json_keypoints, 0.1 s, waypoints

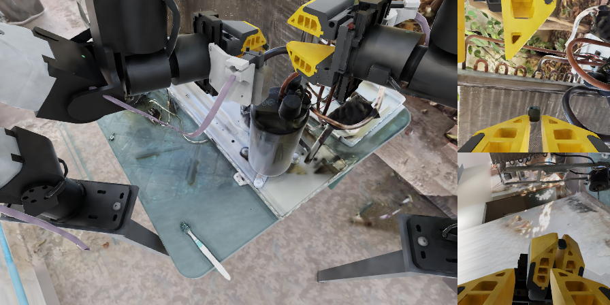R 205 -26 476, 53 82 -21, -30 -4 -95, 26. L 223 26 438, 57 -77 -29, -39 5 -92, 7. Camera -89 7 722, 44 12 -89, 13 -99 -7
{"right": {"points": [141.6, -124.9, 501.4, 212.3, -25.3, 498.3, 198.4, -27.4, 454.6]}, "left": {"points": [155.0, 118.6, 472.2, 218.1, 27.0, 425.2, 228.7, 25.5, 450.3]}}

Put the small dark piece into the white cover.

{"right": {"points": [136.8, -124.8, 497.9, 209.4, -26.5, 494.8, 195.0, -28.0, 451.3]}, "left": {"points": [152.7, 113.2, 494.2, 215.2, 16.4, 458.8, 222.9, 16.0, 481.4]}}
